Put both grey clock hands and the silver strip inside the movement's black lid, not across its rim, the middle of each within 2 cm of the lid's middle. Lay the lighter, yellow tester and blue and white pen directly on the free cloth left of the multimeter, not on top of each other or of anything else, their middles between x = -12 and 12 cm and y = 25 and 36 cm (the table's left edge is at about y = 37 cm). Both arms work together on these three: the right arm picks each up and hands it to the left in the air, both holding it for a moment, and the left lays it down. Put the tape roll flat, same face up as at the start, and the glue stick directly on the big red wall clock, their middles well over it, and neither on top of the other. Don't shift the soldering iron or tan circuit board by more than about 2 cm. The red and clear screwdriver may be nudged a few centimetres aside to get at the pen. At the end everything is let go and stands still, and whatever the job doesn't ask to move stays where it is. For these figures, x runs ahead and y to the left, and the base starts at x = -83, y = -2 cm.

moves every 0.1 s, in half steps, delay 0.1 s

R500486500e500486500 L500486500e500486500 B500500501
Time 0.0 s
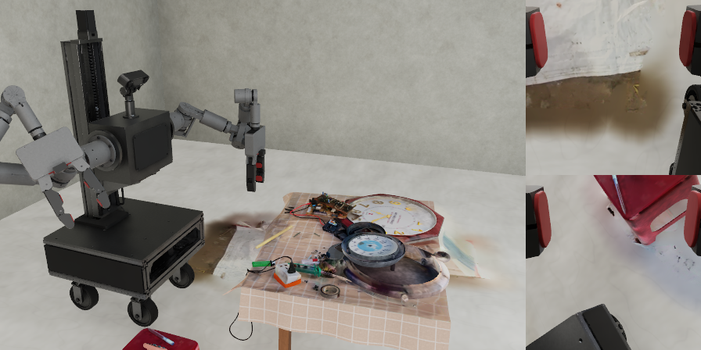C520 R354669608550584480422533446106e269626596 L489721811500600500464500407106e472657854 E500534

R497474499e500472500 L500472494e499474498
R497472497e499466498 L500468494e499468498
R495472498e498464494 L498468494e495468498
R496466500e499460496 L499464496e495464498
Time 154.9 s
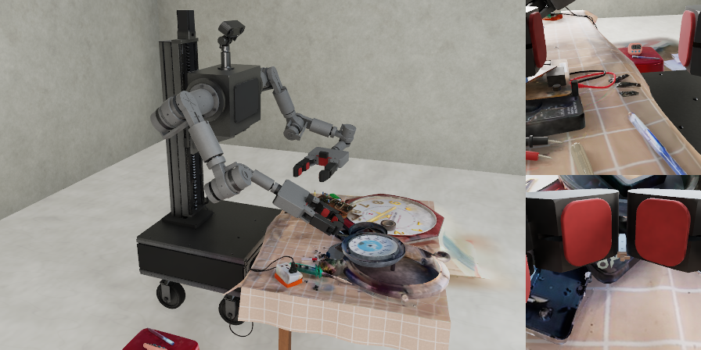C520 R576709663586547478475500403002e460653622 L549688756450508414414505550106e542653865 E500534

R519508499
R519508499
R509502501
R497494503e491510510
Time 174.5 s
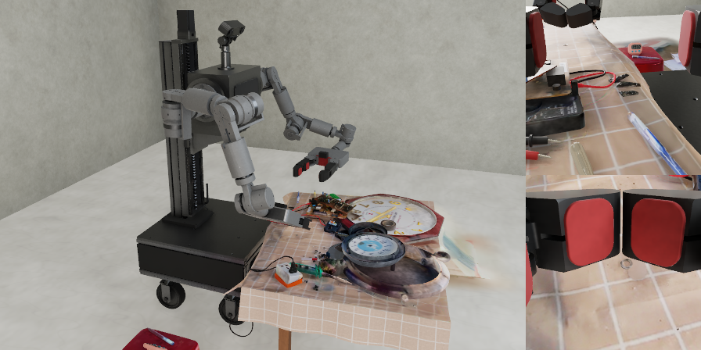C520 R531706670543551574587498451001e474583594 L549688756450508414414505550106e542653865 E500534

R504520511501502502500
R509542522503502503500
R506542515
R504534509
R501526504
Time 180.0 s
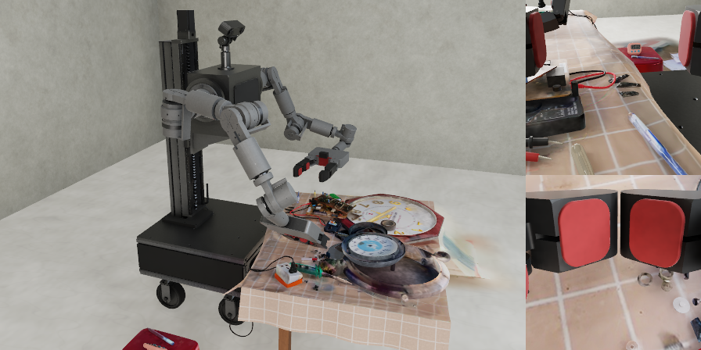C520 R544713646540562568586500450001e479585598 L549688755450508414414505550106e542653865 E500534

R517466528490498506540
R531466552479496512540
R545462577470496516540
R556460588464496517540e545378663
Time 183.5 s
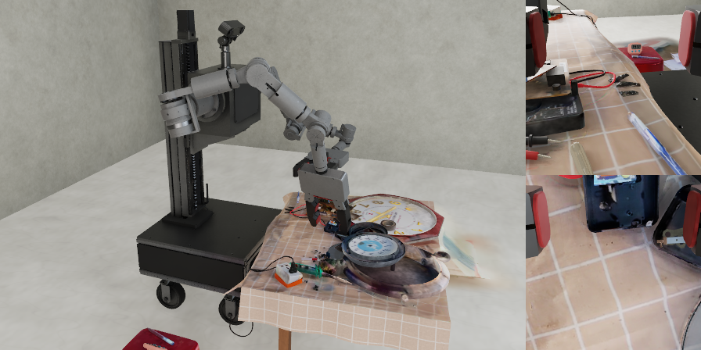C520 R565710673519592534585502447106e494560643 L549688756450508414414505550106e542653865 E500534

R500492500e495498482
R501480502e491490482
R504468499
R506460498
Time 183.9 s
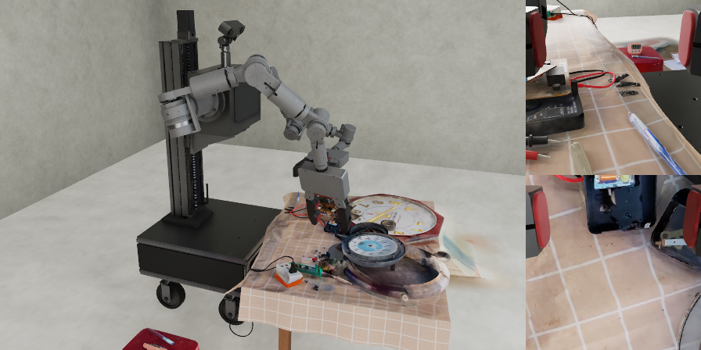C520 R565708673519592534585502447106e493559641 L549688756450508414414505550106e542653865 E500534

R507454497
R512460498
R513468495
R507484497e496500484
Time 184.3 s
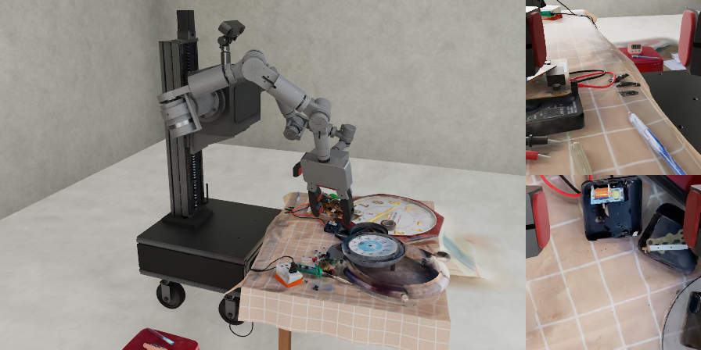C520 R567699673520592535585502447106e491555641 L549688756450508414414505550106e542653865 E500534

Re498504484
R502500495
R498500501
hold
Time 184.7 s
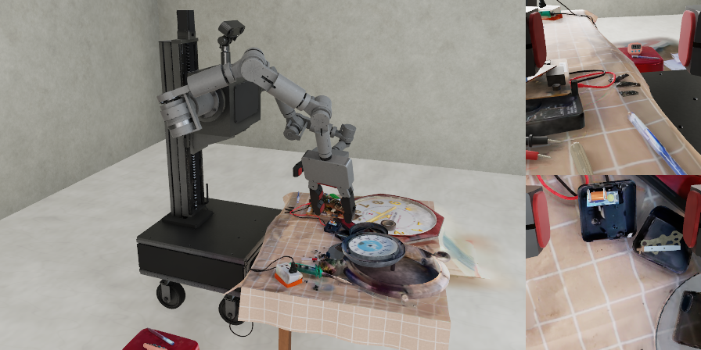C520 R567697673519592534585502447106e491555639 L549688756450508414414505550106e542653865 E500534

hold
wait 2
R489498494510498494500
R478496487520496486500
R472494478529494476500
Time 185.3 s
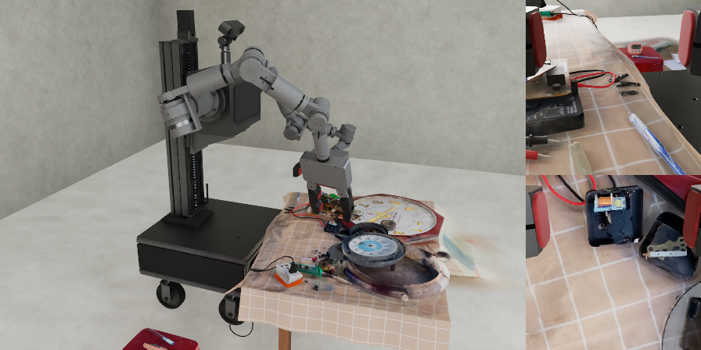C520 R565697673521589540585503448106e488556632 L549688756450508413414505550106e542653865 E500534

R462494478536494471500
R461492472540496470500
R459494471540496470500
R452496469534514472500
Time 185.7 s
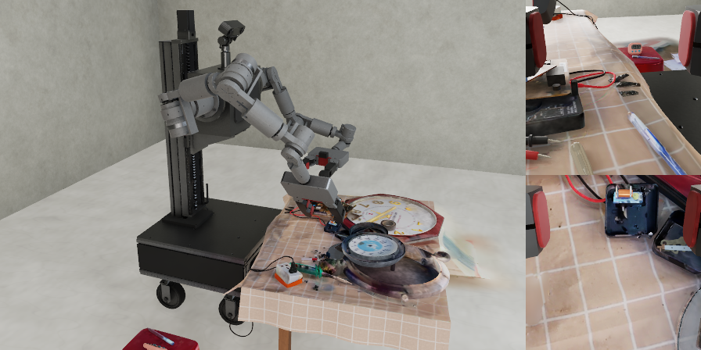C520 R557697668536570562588497453106e472566600 L549688756450508414414505550106e542653865 E500534

R448494466530532478500
R445496463529538480500
R448496466529538480500
R455498468519544488500
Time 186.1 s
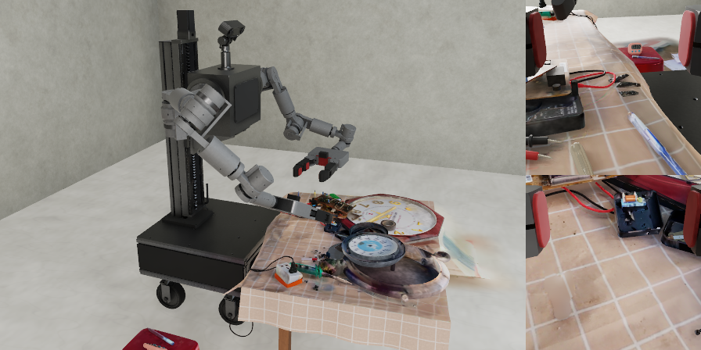C520 R546695663559546567576495436106e444587579 L549688756450508414414505550106e542653865 E500534

R461498472511550496500
R466498473508550499500
R462500480509550501500
R457512478510552505500
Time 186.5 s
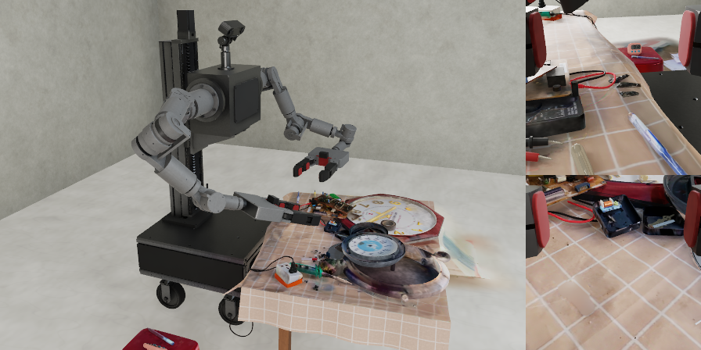C520 R538693659581536546550498414106e416602577 L549688755450508414414505550106e542653865 E500534

R465506466507556502500
R466514468508550503500
R475512473504536505500
R486508491503516503500
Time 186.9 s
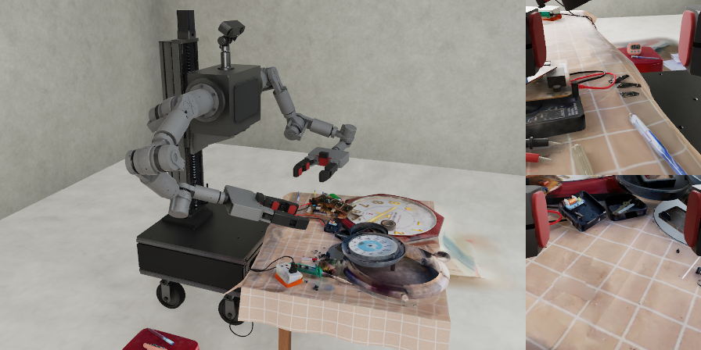C520 R532692656591534522523502403106e410614580 L549688755450508414414505551106e542653864 E500534

Re509510501
hold
hold
hold
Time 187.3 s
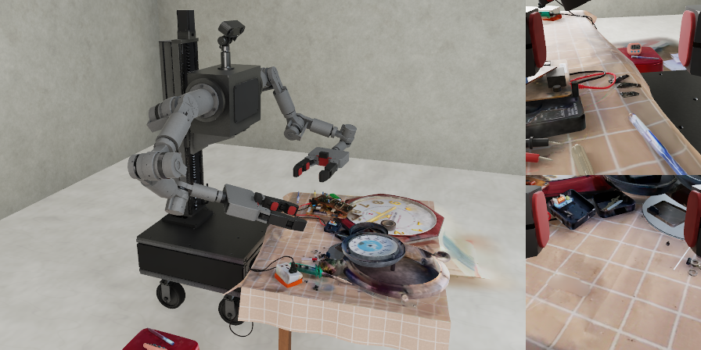C520 R531693654593534516516503401106e411618581 L549688755450508414414505551106e542653865 E500534

hold
hold
hold
hold
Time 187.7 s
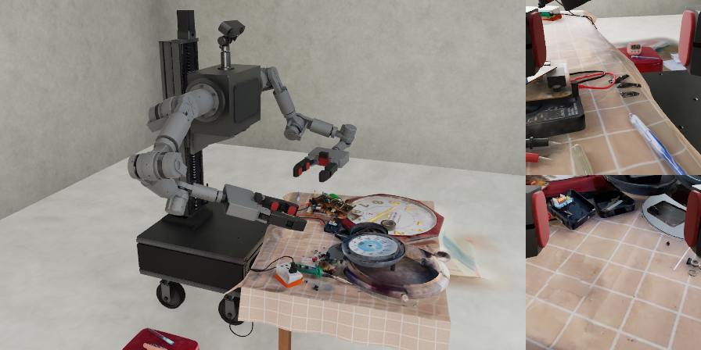C520 R531693654593534516516503401106e411618581 L549688755450508414414505551106e542653865 E500534

hold
hold
hold
hold
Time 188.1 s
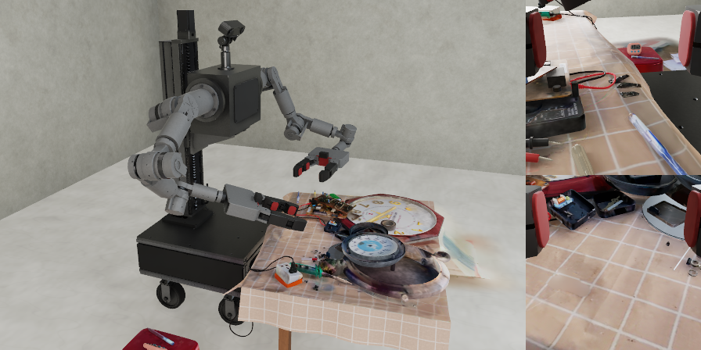C520 R531693654593534516516503401106e411618581 L549688755450508414414505551106e542653865 E500534

hold
hold
hold
hold
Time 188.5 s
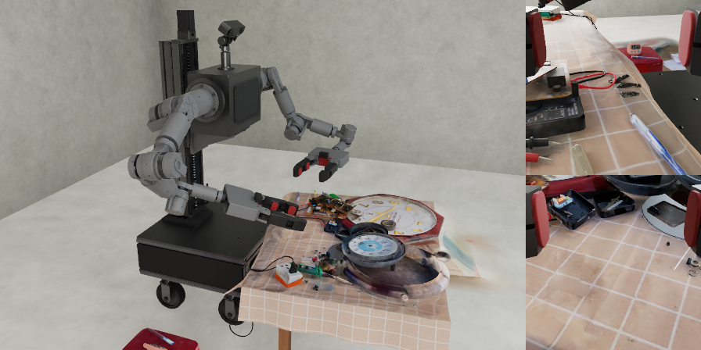C520 R531693654593534516516503401106e411618581 L549688755450508414414505551106e542653865 E500534

done
